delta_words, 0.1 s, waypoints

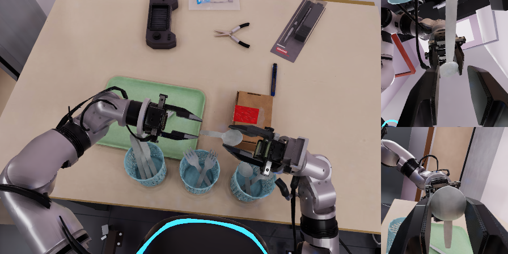R 74 421 155, -92 -29 25, 32 -24 92, 31. L 8 452 187, 97 11 -21, 23 -35 91, 29. Camera 669, 0 92 38, 100 0 0

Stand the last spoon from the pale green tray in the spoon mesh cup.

R right 32 up 16 near 40 tipnear 3 ccw 3 tipright 9 close 31 L left 38 up 12 away 23 tipaway 3 ccw 2 tipleft 1 open 1
